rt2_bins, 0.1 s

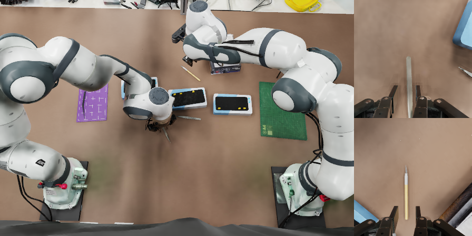R 552 -36 105, 0 -1 -100, 75 -66 1, 30. L 224 103 21, 1 1 -100, 45 -90 -1, 31. Camera -150 25 1118, 36 1 -93, 3 -100 0

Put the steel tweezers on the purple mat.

0 128 128 128 128 128 128 168 128 128 127 128 128 128 168
